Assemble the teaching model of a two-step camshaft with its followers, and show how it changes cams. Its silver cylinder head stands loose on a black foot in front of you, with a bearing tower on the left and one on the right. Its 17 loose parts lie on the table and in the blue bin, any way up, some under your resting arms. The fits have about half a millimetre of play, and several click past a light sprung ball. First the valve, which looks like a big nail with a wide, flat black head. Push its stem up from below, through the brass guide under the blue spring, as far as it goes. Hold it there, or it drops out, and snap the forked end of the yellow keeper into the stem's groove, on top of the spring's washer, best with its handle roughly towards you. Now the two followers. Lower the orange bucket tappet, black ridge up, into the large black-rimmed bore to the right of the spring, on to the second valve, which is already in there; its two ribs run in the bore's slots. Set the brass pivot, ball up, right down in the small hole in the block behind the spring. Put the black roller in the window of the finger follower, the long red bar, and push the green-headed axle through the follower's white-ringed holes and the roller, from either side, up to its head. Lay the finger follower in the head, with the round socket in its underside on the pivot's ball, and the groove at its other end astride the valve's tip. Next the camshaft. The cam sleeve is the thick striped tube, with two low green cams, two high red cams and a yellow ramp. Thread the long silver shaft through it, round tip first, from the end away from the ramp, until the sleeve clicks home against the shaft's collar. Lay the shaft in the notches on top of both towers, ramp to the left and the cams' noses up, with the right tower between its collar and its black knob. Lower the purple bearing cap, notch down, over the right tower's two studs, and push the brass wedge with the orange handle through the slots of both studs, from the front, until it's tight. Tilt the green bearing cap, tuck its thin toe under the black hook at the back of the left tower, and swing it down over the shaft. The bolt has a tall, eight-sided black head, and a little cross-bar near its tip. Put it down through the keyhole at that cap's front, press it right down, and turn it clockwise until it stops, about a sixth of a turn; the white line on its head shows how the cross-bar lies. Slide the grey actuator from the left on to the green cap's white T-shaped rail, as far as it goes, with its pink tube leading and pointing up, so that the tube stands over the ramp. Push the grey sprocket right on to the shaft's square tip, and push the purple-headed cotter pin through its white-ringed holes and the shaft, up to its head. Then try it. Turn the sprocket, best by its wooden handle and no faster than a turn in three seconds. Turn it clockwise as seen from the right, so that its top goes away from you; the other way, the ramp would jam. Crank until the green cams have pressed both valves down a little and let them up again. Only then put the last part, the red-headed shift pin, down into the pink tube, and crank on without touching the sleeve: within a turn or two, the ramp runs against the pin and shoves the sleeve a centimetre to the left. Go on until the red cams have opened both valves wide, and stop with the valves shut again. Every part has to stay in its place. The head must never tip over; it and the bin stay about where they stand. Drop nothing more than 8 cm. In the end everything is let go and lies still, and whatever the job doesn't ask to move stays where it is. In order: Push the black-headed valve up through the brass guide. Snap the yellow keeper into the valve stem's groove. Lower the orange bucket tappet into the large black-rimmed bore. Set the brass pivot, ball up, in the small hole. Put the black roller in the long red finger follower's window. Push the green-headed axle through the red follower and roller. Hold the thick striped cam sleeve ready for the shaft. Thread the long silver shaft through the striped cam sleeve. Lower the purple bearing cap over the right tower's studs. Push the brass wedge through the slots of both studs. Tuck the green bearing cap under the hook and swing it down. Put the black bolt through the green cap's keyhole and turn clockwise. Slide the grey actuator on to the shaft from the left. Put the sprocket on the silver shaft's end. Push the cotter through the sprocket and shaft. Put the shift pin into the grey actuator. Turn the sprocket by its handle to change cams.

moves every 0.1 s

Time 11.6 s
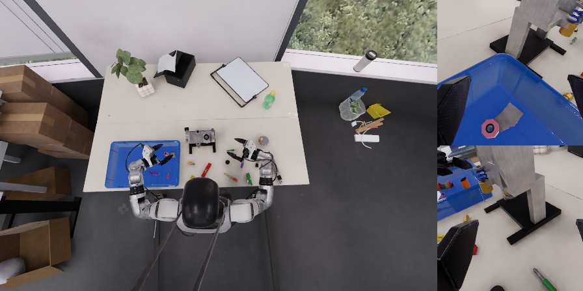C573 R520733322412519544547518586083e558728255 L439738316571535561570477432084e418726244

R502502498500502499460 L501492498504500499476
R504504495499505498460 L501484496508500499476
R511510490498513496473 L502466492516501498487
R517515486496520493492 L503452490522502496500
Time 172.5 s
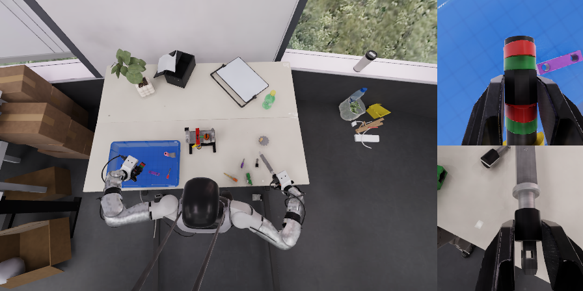C573 R575749286469574560585493552020e568697220 L406745293527588538582499443025e411682241

R440471500497461505490 L567469504501536500490
R439470499497461505490 L571473504501535500490
R439470498497461505490 L571477503501534500490
R445472498497465505490 L573481503501533500490
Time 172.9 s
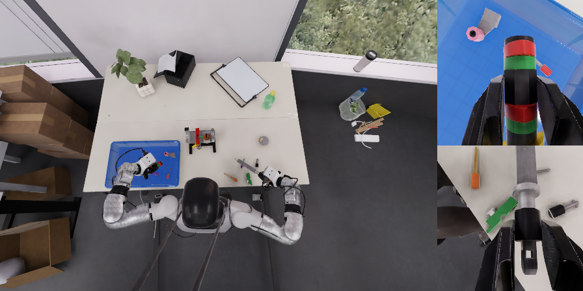C573 R554739286442574535551500586020e570692226 L431736294542587525553499415025e412681240

R451474497498468505490 L573484502501531500490
R465481498498478504490 L573488501501529500490
R475487498498485504490 L572490501501527499490
R488493499499493502490 L572493501500525498490
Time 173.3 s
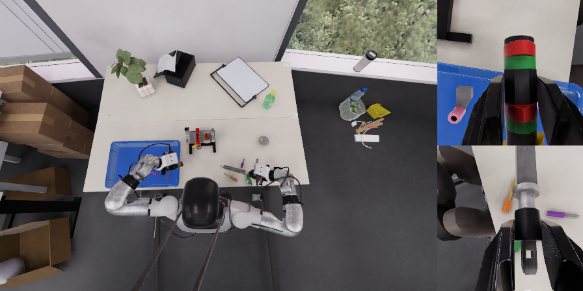C573 R542732286432572515526504596020e571688233 L456733295548587509518500402025e412682253

R495497500 L569494501501522499490
L565496501501520499490
L562497501501519498490e525514556
L554498503501516498490e528517549
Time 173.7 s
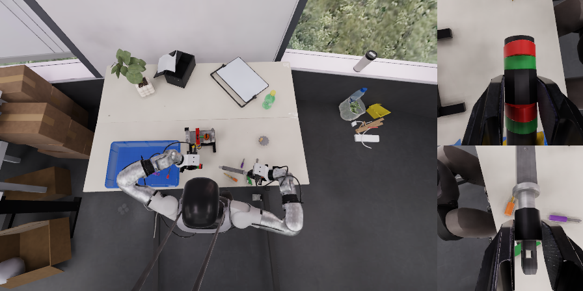C573 R541732286432572514524504597020e571688233 L479733293549587492490497401025e419683273

L547496507502512498490
L534492510505508499490
L524496507504506499490
L511497507503502500490
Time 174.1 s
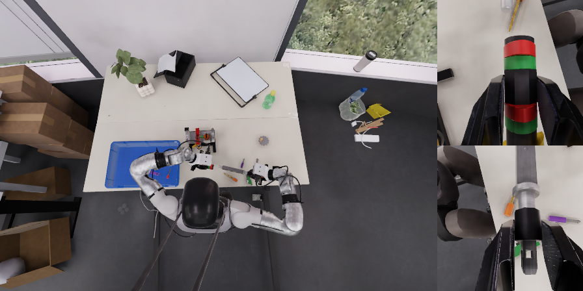C573 R541732286431571514524504597020e571688233 L491733294549586487479498402025e427687283

L506496504503502500490
L502496504
L501497503
L501497502
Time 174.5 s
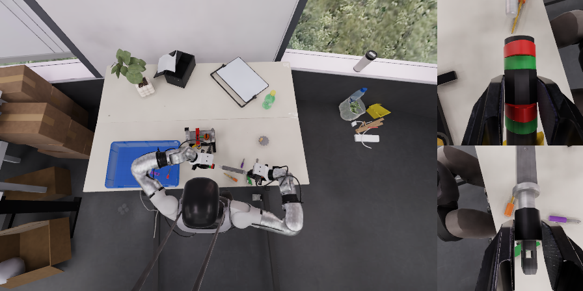C573 R541732286431571514524504597020e571688233 L492733295549586488479499402025e428687284

L501497502
L501497501
L501498500
hold
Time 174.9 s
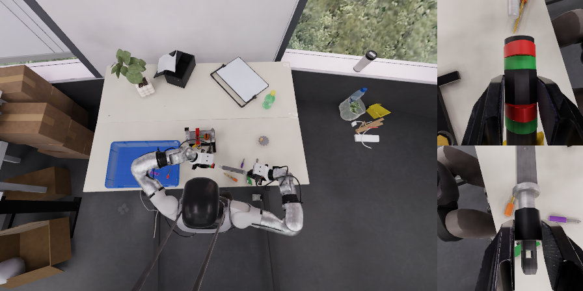C573 R541732286431571514524504597020e571688233 L492732295549587489479500402025e428687284

hold
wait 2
R498501500503500500490
R495502501506500501490
R493503501508499500490
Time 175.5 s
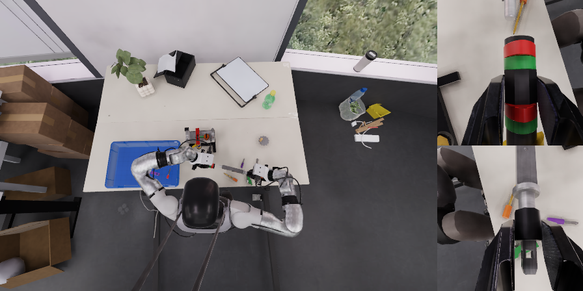C573 R540732286431570517526501597020e571689232 L492732295549586489478500402025e428687284

R492504500508498500490
R492504500508498499490
R491504500508498499490
R494503500505499499490
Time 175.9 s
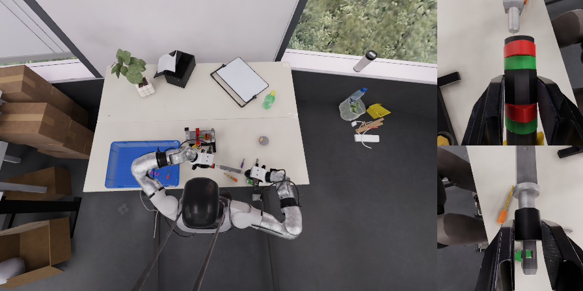C573 R537733286431568523525492597020e571691230 L492732295549586489478500402025e428687284

R497502500
hold
hold
hold
hold
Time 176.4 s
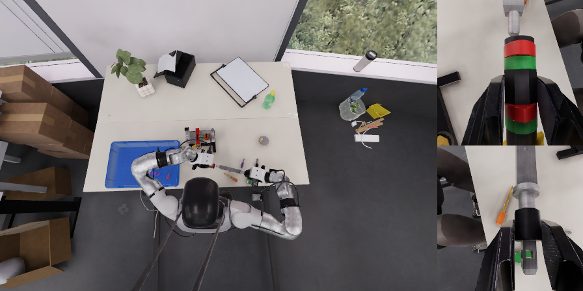C573 R537733286431568524525491597020e571691230 L492732295549586489478500402025e428687284

R498500498502499500490
R498498498503499500490
R498498498
hold
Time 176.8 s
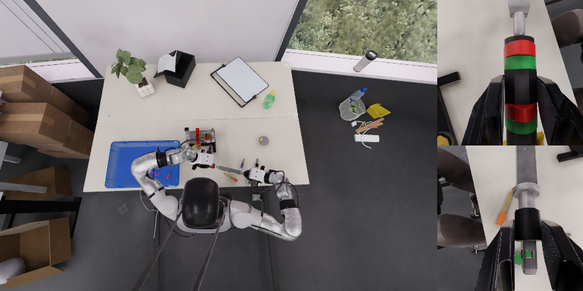C573 R536733286430567525524489597020e571691229 L492732295549586489478500402025e428687284

hold
hold
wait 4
R498500501
R497500501
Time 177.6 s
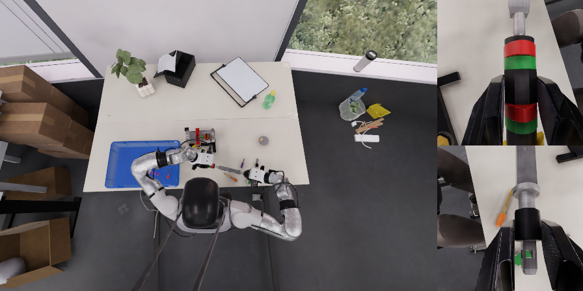C573 R536733286431567525524488596020e571691229 L492732295549586489478500402025e428687284

R496500501
R496500501
R495500501
R495500501
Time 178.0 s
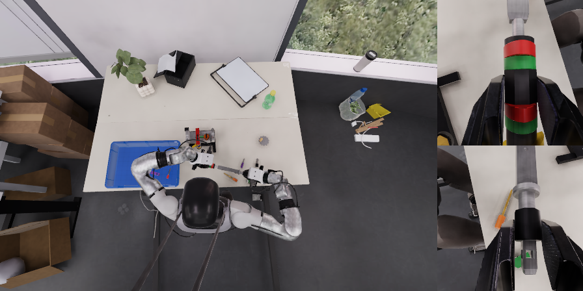C573 R535733286431568525524488596020e571691229 L492732295549587489478500402025e428687284

R496499500
R498500500
hold
hold
hold
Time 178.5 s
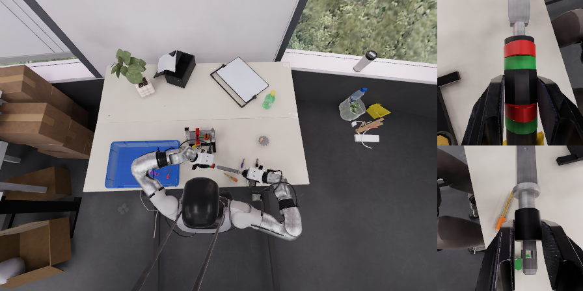C573 R534733286431568525524488596020e571691229 L492732295549587489478500402025e428687284

R494499501
R490499502
R486499502500501499490
R486499502
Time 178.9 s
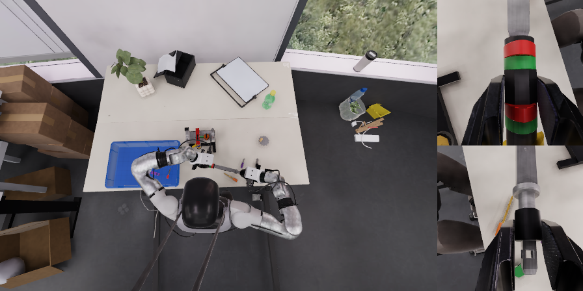C573 R531733287431568526524488596020e571690230 L492732295549587489478500402025e428687284

R489500501
R493500501
R496500501
R497500501
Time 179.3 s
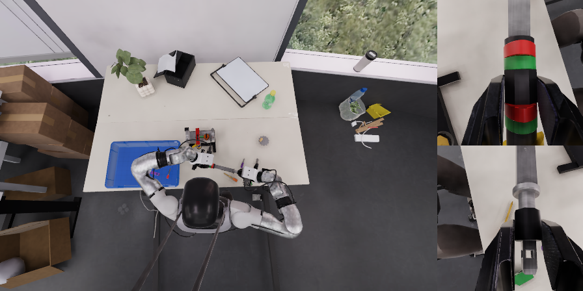C573 R529733287431568526525488596020e571689231 L492732295549587489478500402025e428687284

R498500500
hold
hold
hold
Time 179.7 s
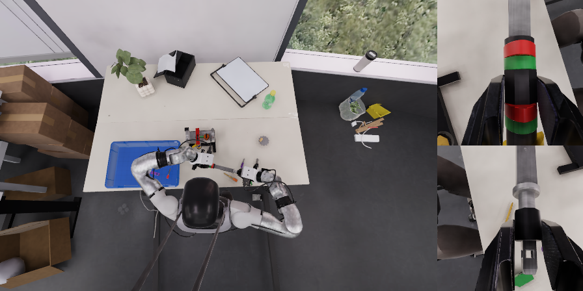C573 R528733287431568526524488596020e571689232 L492732295549587489478500402025e428687284

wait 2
R491500502
R483500504
R477500506
R476501505
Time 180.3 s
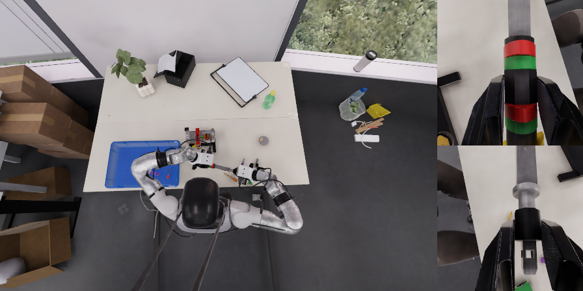C573 R523733289432569526524487596020e571687236 L492732295549586490478500402025e428687284

R475500505
R476500505
R476500505
R476500506
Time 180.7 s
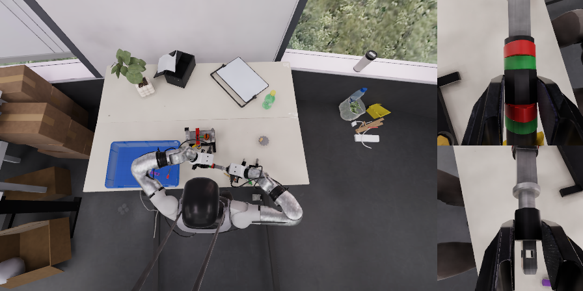C573 R514733291432569525524488596020e570682244 L492732295549586489478500402025e428687284

R476500506
R476499506
R484499504
R491499503
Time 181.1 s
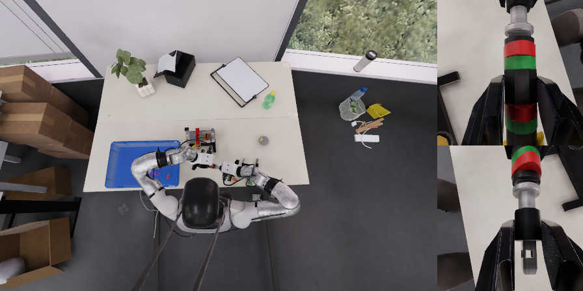C573 R507733293432569525524488596020e567678252 L492732295549587489478500402025e428687284

R496499502
R496499503
R498499503
R499498502
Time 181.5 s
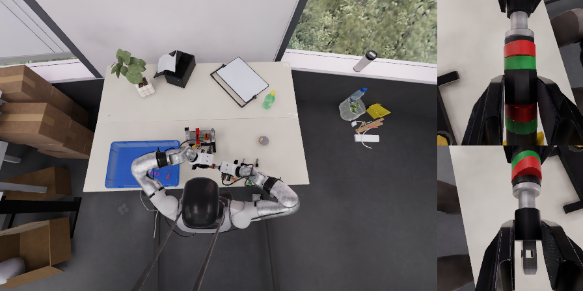C573 R506733293432569525524488596020e567677253 L492732295549587489478500402025e428687284

R499498502
R500499502
R500498502
R499498502
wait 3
R500500500
R501501499
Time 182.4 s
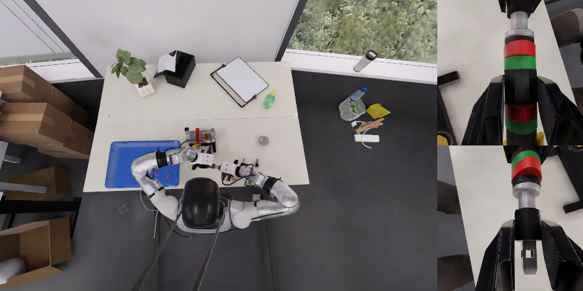C573 R506733293432569525524489596020e567677253 L492732295549587489478500402025e428687284

R501501499500500500514
R500500499500500499510
R501502498499499499507
R503504498 L498501500
